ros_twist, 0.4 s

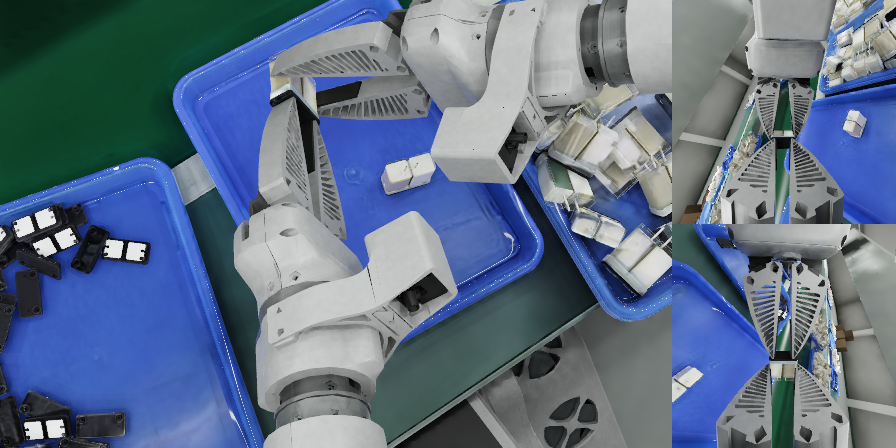R 635 -48 146, 54 63 -56, 54 25 80, 42. L 604 -20 159, 79 -40 -46, -58 -25 -78, 23. Camera 416 63 767, 17 -11 -98, -54 -84 0

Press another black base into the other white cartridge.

right_twist: {linear: {x: -0.002, y: 0.002, z: 0.001}, angular: {x: 0.00, y: 0.00, z: 0.00}}
right_gripper: {position: 0.000}
left_twist: {linear: {x: -0.008, y: 0.006, z: 0.004}, angular: {x: -0.01, y: 0.01, z: -0.01}}
left_gripper: {position: 0.057}
